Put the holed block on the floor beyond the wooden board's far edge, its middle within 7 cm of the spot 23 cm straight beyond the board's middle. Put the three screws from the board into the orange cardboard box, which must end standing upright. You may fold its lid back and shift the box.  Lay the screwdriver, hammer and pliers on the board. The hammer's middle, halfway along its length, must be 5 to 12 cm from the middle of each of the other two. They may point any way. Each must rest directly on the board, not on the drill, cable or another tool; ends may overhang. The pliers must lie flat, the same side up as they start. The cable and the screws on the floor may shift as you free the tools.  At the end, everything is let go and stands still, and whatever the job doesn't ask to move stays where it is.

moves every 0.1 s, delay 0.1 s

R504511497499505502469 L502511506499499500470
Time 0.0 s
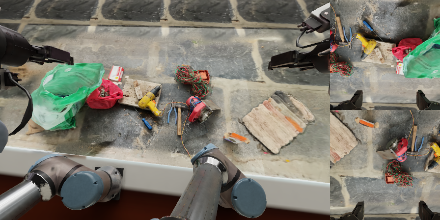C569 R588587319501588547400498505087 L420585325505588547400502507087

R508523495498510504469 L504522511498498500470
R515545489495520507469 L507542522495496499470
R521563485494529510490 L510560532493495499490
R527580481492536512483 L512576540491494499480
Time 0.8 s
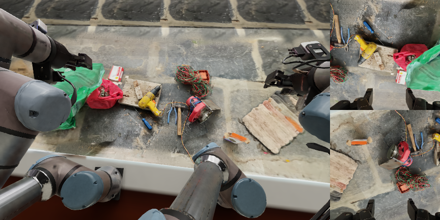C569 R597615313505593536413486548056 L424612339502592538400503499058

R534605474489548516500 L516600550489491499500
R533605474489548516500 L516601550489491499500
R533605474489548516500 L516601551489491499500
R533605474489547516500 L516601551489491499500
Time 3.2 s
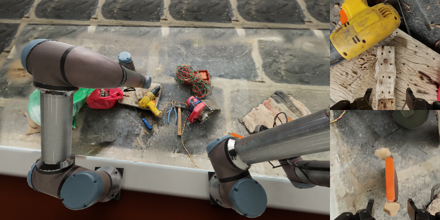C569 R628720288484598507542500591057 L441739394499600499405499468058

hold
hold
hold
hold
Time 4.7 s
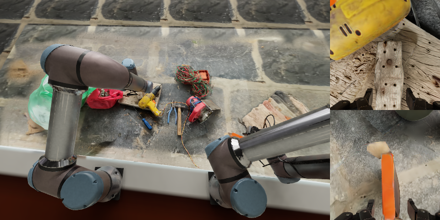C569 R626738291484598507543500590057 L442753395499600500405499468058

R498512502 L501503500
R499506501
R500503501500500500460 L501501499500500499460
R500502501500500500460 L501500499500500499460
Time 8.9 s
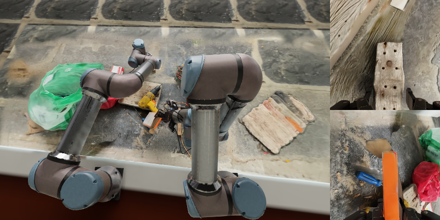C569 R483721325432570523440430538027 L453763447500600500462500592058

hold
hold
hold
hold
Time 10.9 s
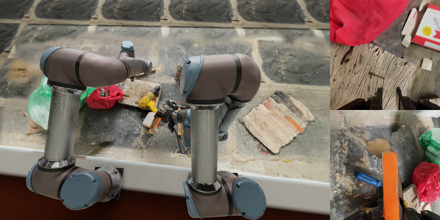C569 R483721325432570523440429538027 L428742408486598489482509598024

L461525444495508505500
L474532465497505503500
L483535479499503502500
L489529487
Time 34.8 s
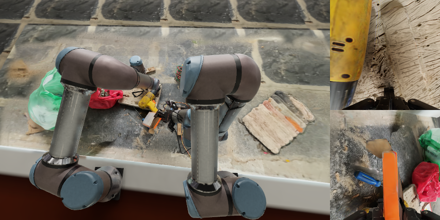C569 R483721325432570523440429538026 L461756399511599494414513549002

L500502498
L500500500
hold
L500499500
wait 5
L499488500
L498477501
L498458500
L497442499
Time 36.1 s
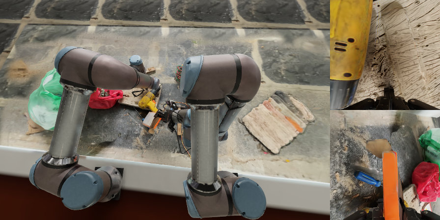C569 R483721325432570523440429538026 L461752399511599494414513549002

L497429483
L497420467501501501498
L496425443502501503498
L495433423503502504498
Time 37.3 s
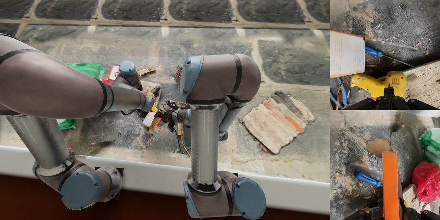C569 R483721325432570523440429538026 L458710348502600499415503553002

L542477402502501503498
L557485408
L560499422
L559510434
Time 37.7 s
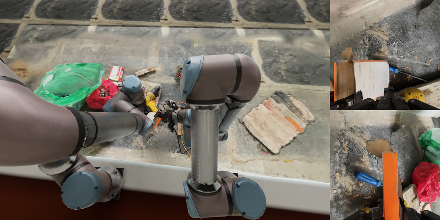C569 R483721325432570523440429538026 L468704325500600500416500554002

L544521453
L530528469
L516525482
L508518491
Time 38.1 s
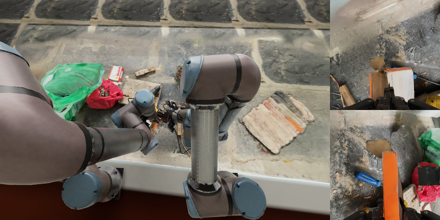C569 R483721325432570523440429538026 L479709314500600500416500554002

L503511495
L501506498
L500503499
hold
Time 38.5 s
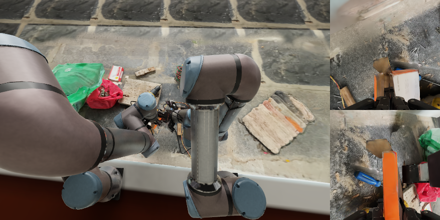C569 R483721325432570523440429538026 L480711313500600500416500553002

hold
hold
hold
hold
L500499500500500500514
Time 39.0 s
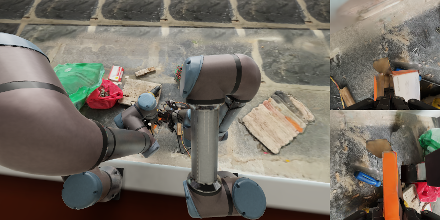C569 R483721325432570523440429538026 L480712313500600500416499554002

L500499500500500499508
L500499500500500499508
L500499500500500499508
L496487503
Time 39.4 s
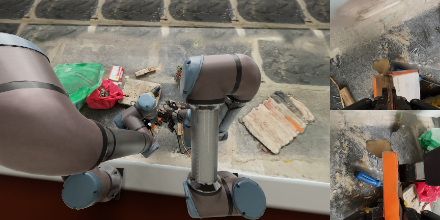C569 R483721325432570523440429538026 L479712313500600500416500554013

L491475506
L472473513500490500540
L454475519500479500540
R513499498497502498490 L439486524500466500540
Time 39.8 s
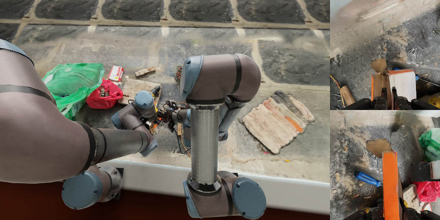C569 R483721325432570523440429538026 L476707315500600500414500550010

R526497496495505496490 L427497527500456500540
R549494491490511492490 L433514525500450501531
R569491488486515489490 L442527522500447500516
R586489484482519486490 L464544516500447500500
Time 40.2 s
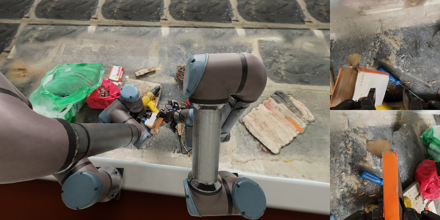C569 R490720324436574523440434545026 L460707322500600501401500516050

R597487481480521484490 L482555511500447500500
R604486479478523483490 L500563506499450500500
R607485477478523483490 L513567503499452500500
R608485476477524483490 L521570501499455500500
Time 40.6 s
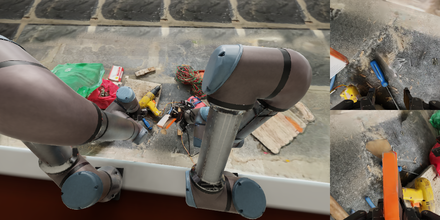C569 R513717320451585519442451566026 L456719324500600501404500473050

R609485476477524482490 L524571500500456500500
R609486475477524482490 L521572499500466500500
R609487475477524482490 L517573499500474501500
R610489474477524482490 L511566499500484501500
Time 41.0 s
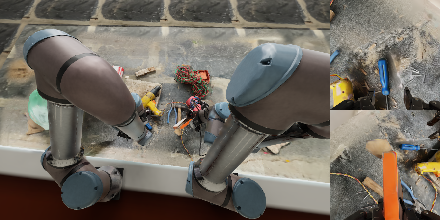C569 R540714315467594510452474584026 L461736324500600500418500443050

R610492473476524482490 L506559499500491501500
R610495473481528487490 L503543499500496500500
R609499472485532491490 L501528499
R608503472491536495490 L501516499
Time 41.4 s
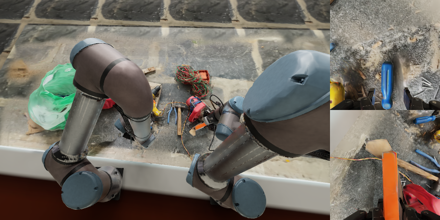C569 R566713308480598498469495595026 L463749324500600500422500437050

R608507471495539497490 L500508499
R607512470497541498490 L500504499
R605516468499542499490 L500503500
R605519467499542500490
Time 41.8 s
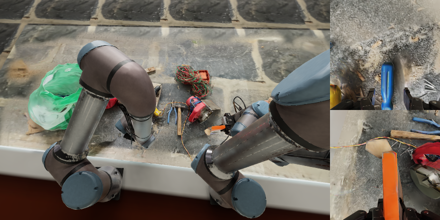C569 R592714302483598500501500600026 L463751324500600500422500437050

R604520467500542500490
R593532472500536500490
R581544477500529500490
R559549484500520500490
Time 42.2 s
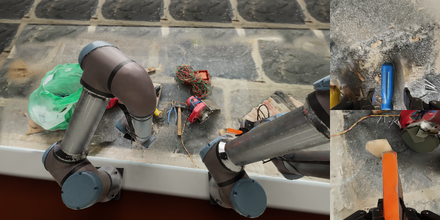C569 R615720294484598506533500594026 L463751324500600500422500437050

R541550489500512500490
R524538494500507500490
R513525497500503500490
R507514498
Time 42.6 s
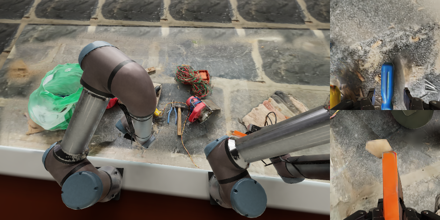C569 R624731292484598507542500591026 L463751324500600500422500437050

R504507499
R502504499
R501502500
hold
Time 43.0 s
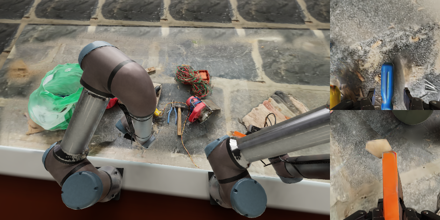C569 R625733292484598507542500591026 L463751324500600500422500437050

hold
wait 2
R500508500 L501511500
R500516500 L502522501
R500520500 L502529501
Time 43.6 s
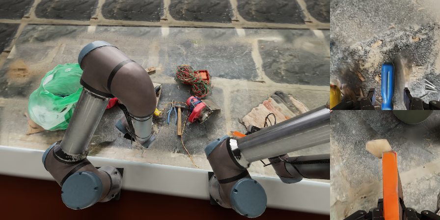C569 R625734292484598507542500591026 L463752324500600500422500437050

R500522500 L502533501
R500520500 L501532500
R500518500 L501531500
R500513500 L500524499
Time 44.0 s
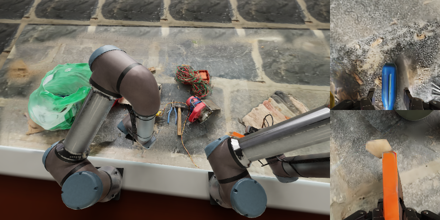C569 R625739292484598507542500591026 L463759325500600500422500437050

R500509500 L500516499
R500505500 L500510499
R499502500 L500506499
R499501500500500500526 L500503500500499500460
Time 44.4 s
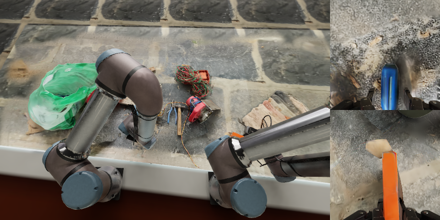C569 R625741292484598507542500591026 L463763324500600500422500437050

R499500500500500500526 L501502500500499500460
R499500500500500500526 L501501500500499500460
R499500500500500500526
R499500500500500500519 L500500500500500500460
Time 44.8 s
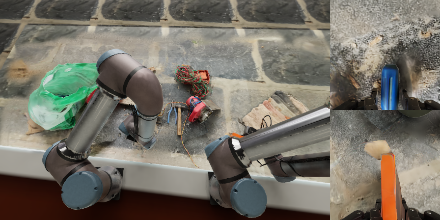C569 R626741292484598507543500591050 L463763324500600500423500436030

L500500500500500500470
L500500500500500500470
L500500500500500500470
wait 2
R502489499 L501490494
R504477498 L502481488
R507462497 L502459487500501500490
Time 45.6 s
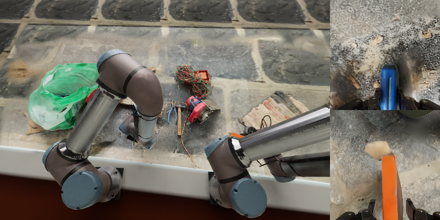C569 R625740292484598507542500591052 L463763324500600500423500436030

R509450496 L502440489500502500490
R505439499500500500528 L500427496500516500490
R500432502500500500528 L498419503500530500490
R494430506500500500528 L491426514500543500490
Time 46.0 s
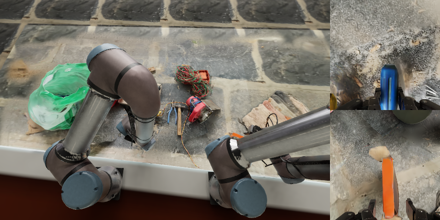C569 R627728291484598507542500591052 L464749322500600500419500441030

R489430509500500500528 L484434524500551500490
R488439509500500500514 L471453537500555500490
R488448509 L461469548500557500490
R491464506 L453482558500558500490
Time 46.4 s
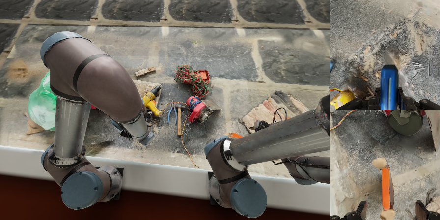C569 R624712293484598507542500591080 L460735328500600500402500480030

R494477504 L448491563500559500490
R498487503 L445496566500559500490
R500493502 L443499568500559500490
R501497501 L442501568500559500490
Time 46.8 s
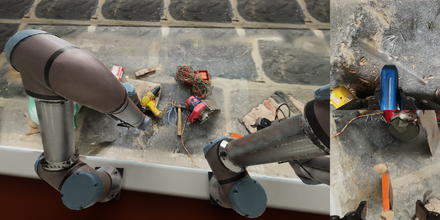C569 R623707294484598507542500591080 L448733344500600500404500529030

L441502568500559500490
R501501500 L444506565500559500490
R501502500 L446510562500559500490
R501502500 L456529550500545500490
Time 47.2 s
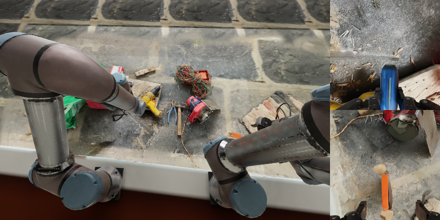C569 R623706294484598507542500591080 L434734362500600500433500574030

R501502500 L465548539500530500490
R500502499 L476553525500517500490
L484553516500508500490
L491544509500504500490
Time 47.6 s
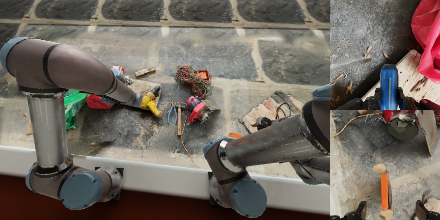C569 R623706294484598507542500591080 L427744369500600500449500586030

L495536504
L497524502
L498515501
L498508500500500500514
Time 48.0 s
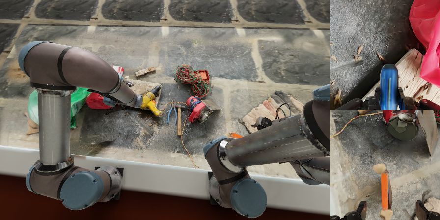C569 R623707294484598507542500591080 L426753370500600500450500586030

L499503500500500500513
L499501500500500500513
L499499500500500500513
L500499500500500500512
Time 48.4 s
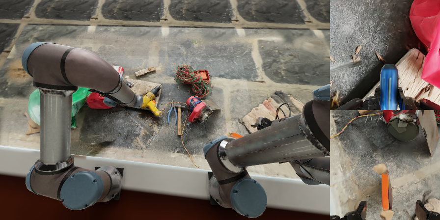C569 R623707294484598507542500591080 L426754370500600500450500586043

hold
hold
hold
hold
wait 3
